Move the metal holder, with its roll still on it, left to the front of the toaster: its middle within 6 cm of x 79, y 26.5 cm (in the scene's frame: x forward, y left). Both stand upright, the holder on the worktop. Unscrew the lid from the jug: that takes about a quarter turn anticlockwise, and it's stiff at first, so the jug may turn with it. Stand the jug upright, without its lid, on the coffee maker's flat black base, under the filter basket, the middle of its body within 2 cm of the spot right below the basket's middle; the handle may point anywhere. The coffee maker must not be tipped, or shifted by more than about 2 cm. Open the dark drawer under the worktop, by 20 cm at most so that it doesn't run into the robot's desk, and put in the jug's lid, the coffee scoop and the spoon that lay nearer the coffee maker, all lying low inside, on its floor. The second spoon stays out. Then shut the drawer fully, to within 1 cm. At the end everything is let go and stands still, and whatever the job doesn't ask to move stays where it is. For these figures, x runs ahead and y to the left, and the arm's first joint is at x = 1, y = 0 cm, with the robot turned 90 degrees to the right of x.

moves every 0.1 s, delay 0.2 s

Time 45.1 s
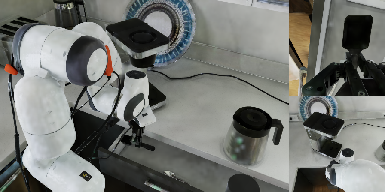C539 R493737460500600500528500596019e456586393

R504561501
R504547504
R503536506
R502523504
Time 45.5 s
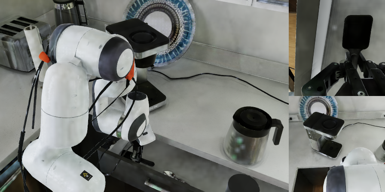C539 R493758458499600499529501596019e468595410

R501514503
R502504503
R502498503
R502497502501502499514
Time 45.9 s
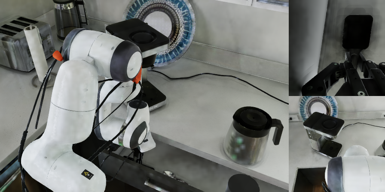C539 R493767458499600499529502596019e472601418

R502498502501502499512
R501498502501502499512
R501498502501502499505
R501497502
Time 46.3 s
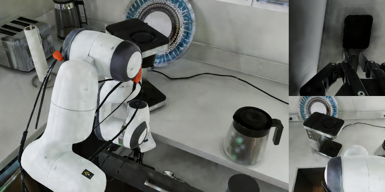C539 R494768459499600499529501596029e472602419

R501496501
R501496501
R500496500
R500497500
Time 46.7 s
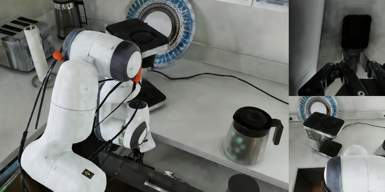C539 R494768459500600499530501595031e472602419

R500497500
R500497499
R500497499
R499497499
R499497499
R499497499
R499497499
R499498498
R499499498
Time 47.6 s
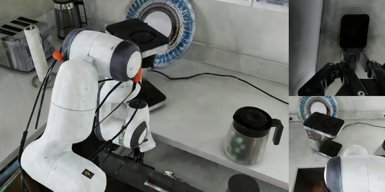C539 R494767459500600500531500595031e472602419

R499499497
R499500498
hold
hold
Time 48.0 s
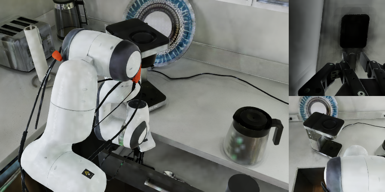C539 R494767459500600500531500595031e472601419

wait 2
R500494500
R500488500
R500471500
R500456499
R499438499
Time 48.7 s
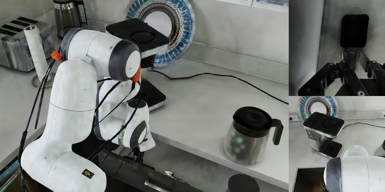C539 R494766459500600500531500595031e471600417

R499424498
R505418494501494501500
R511415492501488501500
R525418489501476501506
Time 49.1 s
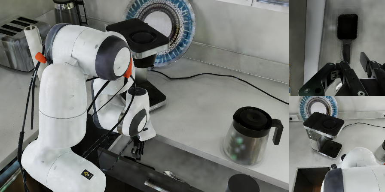C539 R495748460501600499530501595031e463590403

R536422486501467501506
R546426484501458501509
R553428486500453502500
R557430488500450502508
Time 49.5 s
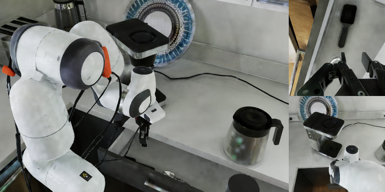C539 R502727458501600499508501600038e453584386

R559431491500448502500
R562434492501448501508
R565437493501448500505
R572445496504450497512
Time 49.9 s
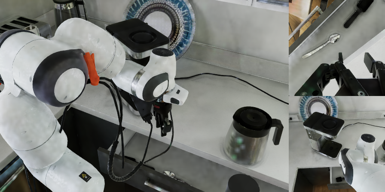C539 R518706453501600501460500592047e448582374

R577453499508452495508
R583463503512454494515
R587472507516456494509
R590478511518458494516
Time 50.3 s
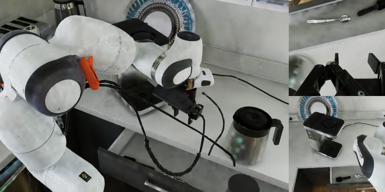C539 R538688450504600508422498562061e449582371

R571488514513469495509
R574490516513469493507
R553495518508477495500
R561494520510476495506
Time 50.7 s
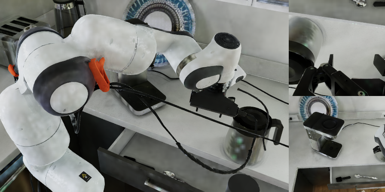C539 R558680448503596527405494530079e456583374

R570494519511475495506
R577499521510478495506
R582507520507482495500
R575517522503488496500
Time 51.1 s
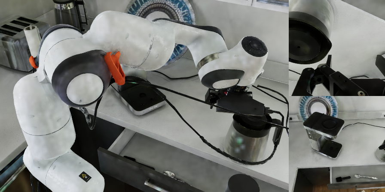C539 R572676451499592538400496508084e464585382

R567523525501492498500
R553522523500494499500
R542518520500495499500
R530512516501496499500
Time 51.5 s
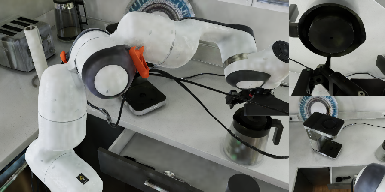C539 R589678454498591542400499498086e476591393

R522506513501496499500
R516504510502497499500
R513503509502497499500
R511504508502497499500
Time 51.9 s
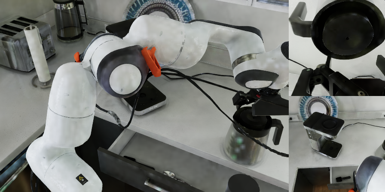C539 R595681456498592540400499497086e482596399

R511505508502497500500
R510505507502498500500
R508505505
R505503503
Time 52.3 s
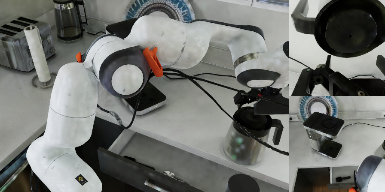C539 R596681457498591541400499495086e484596399

R502500502
R499498501
R498497500
R498497499
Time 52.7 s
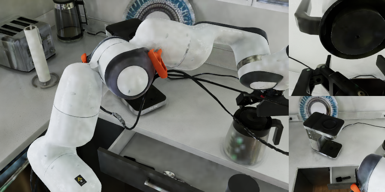C539 R598683459497591542400499494086e486598401

R497498498
R497499498
R497499498
R497499499
R497499499
R497499499
R497501499
R497503499
R496509498
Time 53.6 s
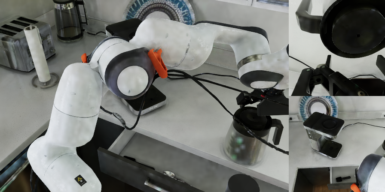C539 R598682459497591542400500494086e486598401

R496513498
R497516496
R498516495
R501513494
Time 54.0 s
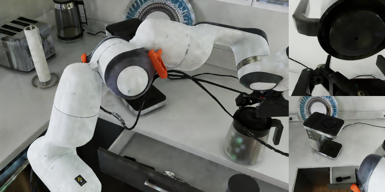C539 R597684458496591542400498495086e486598400

R503510493
R504507494
R503506494
R502506495
